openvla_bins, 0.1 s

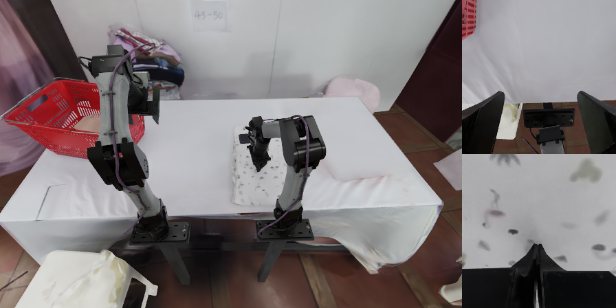R 123 67 998, -6 52 85, 98 -15 16, 0. L -304 -119 762, -2 24 97, 100 -2 2, 87. Camera 799, 2 -68 -74

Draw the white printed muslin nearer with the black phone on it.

128 130 127 128 128 128 0 128 128 128 128 128 128 255
